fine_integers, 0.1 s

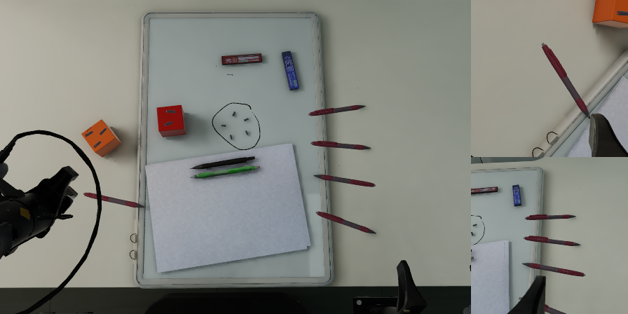R 109 -306 272, 85 0 -52, -3 -100 -5, 100. L 238 250 194, 29 -12 -95, 66 -69 29, 29. Camera 164 -17 865, 19 -2 -98, -4 -100 1
10949,-30640,27190,-27134,873,-15207,9980,23797,25029,19387,26785,11071,3384,2930

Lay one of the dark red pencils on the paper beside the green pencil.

10949,-30641,27191,-27134,873,-15207,9980,25234,23683,15687,25979,13616,1590,2840
